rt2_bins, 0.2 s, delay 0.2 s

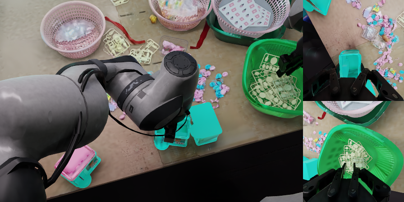R 437 -547 101, 1 22 -97, 0 -97 -22, 28. L 371 -148 71, 0 1 -100, 92 -40 0, 72. Camera 67 -2 955, 41 -12 -90, -27 -96 0

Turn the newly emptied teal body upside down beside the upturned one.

0 126 143 140 141 125 119 174 128 137 137 128 128 127 163
